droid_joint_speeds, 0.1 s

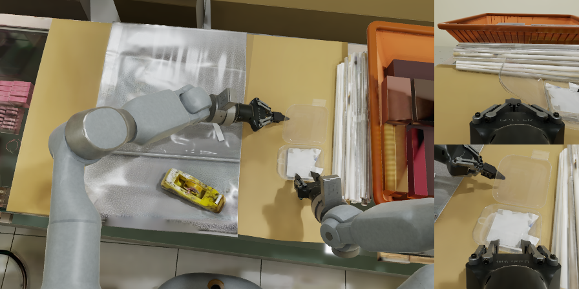R joints -123 -56 38 128 126 25 27, 435 -218 26, 61 15 -78, 23 -97 0, 40. L joints 158 79 -68 -60 -104 -22 32, 590 -162 41, 15 -89 -43, -99 -17 0, 0. Camera 103 -9 1155, 33 3 -94, 10 -100 0

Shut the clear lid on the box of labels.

[0.00, 0.00, 0.00, 0.00, 0.00, 0.00, 0.00, 0.61, -0.15, -0.05, -0.01, -0.19, -0.01, 0.05, -0.06, 1.00]
